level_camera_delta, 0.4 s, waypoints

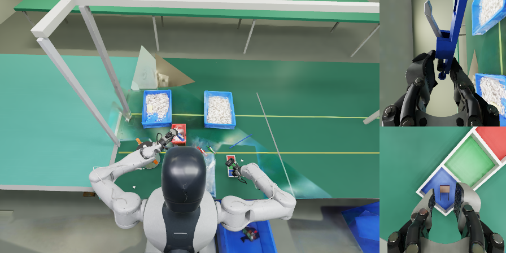R 387 1368 461, -26 92 29, 73 -1 69, 30. L -77 1075 653, 70 -1 71, -3 100 5, 19. Camera 1408, 2 84 55, 100 -2 0

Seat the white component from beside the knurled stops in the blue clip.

R484459498500498500501 L500500500500500500488
